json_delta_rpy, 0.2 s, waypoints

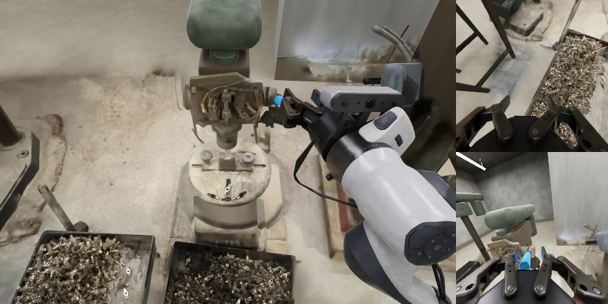R 418 -335 840, 97 -15 -19, -19 -96 -19, 55. L 342 535 372, 45 -1 -89, 3 -100 2, 88. Camera 15 -9 1259, 60 -26 -76, -40 -92 0

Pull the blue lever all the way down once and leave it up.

{"right": {"position": {"x": 2.7, "y": 8.4, "z": 1.0}, "rotation": {"roll": 0.0, "pitch": -0.5, "yaw": 1.5}, "grip": 0.64}}
